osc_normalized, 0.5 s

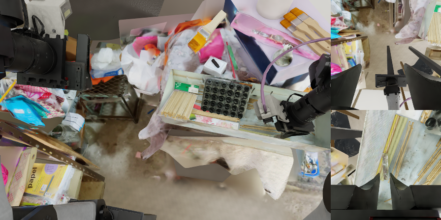R 309 -231 76, -23 40 -89, 96 24 -14, 20. L 272 280 310, 49 2 -87, 2 -100 -1, 87. Camera 58 0 716, 39 14 -91, 17 -98 -8

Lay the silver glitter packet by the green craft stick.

[-0.039, 0.003, -0.073, 0.047, 0.037, -0.051, 0.42, 0.000, 0.000, 0.000, 0.000, 0.000, 0.000, -1.00]
